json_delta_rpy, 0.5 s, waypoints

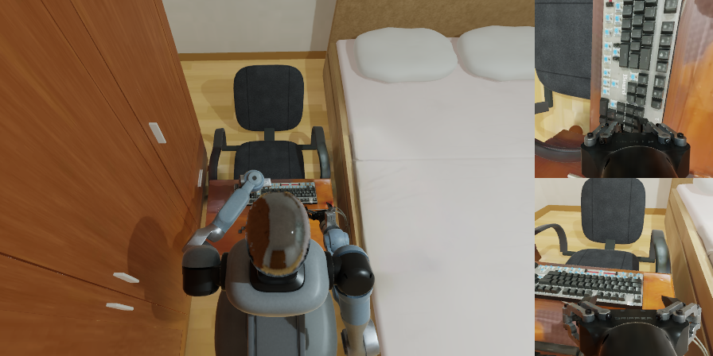R 410 -205 140, 79 13 -60, 15 -99 -2, 104. L 505 140 74, 26 19 -95, -96 -9 -28, 24. Camera -166 15 1526, 46 1 -89, -1 -100 -1

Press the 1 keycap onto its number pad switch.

{"left": {"position": {"x": -96.2, "y": 3.8, "z": 6.9}, "rotation": {"roll": -3.5, "pitch": -7.7, "yaw": -6.9}, "grip": 0.24}}
